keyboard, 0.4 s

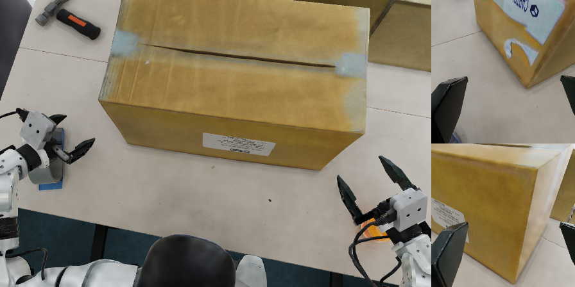R 260 672 149, -43 14 89, 90 0 43, 82. L -292 768 260, 56 50 66, 78 -6 -62, 82. Camera 919, 0 96 29, 100 0 0

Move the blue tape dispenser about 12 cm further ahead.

L> a44 f9 s20 k9 q13 j5
